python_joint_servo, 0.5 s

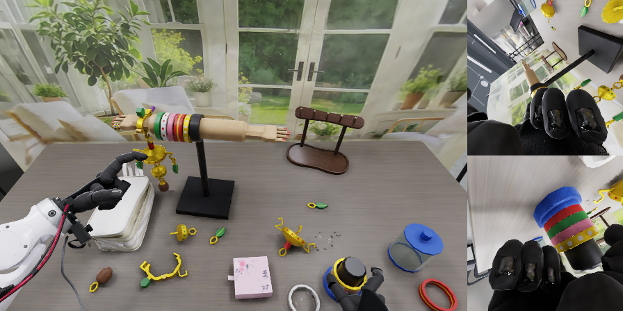R joints -122 -70 67 -104 -10 41 -65, 314 -291 53, 83 14 -54, -17 99 0, 87, tips -57 -98 207, -44 -208 204, -10 -117 108, 4 -115 106, 15 -113 96. L joints 97 -51 -90 -92 -9 -27 -28, 436 199 258, -11 -99 4, 99 -11 -8, 93, tips -66 102 194, -46 217 193, -8 129 111, 4 125 97, 20 119 86. Camera 87 -21 690, 73 2 -68, 2 -100 -1
right.servo_j([-2.127, -1.226, 1.163, -1.820, -0.169, 0.717, -1.128])
right.gripper.move(0.087)
right.move_thumb(-0.057, -0.098, 0.207)
right.move_index(-0.044, -0.208, 0.204)
right.move_middle(-0.010, -0.117, 0.108)
right.move_ring(0.004, -0.115, 0.106)
right.move_little(0.015, -0.113, 0.096)
left.servo_j([1.695, -0.898, -1.572, -1.609, -0.159, -0.470, -0.483])
left.gripper.move(0.093)
left.move_thumb(-0.066, 0.102, 0.194)
left.move_index(-0.046, 0.217, 0.193)
left.move_middle(-0.008, 0.129, 0.111)
left.move_ring(0.004, 0.125, 0.097)
left.move_little(0.020, 0.119, 0.086)

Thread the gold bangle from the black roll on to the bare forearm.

right.servo_j([-2.116, -1.225, 1.162, -1.810, -0.169, 0.715, -1.120])
right.gripper.move(0.074)
right.move_thumb(-0.049, -0.103, 0.209)
right.move_index(-0.035, -0.200, 0.206)
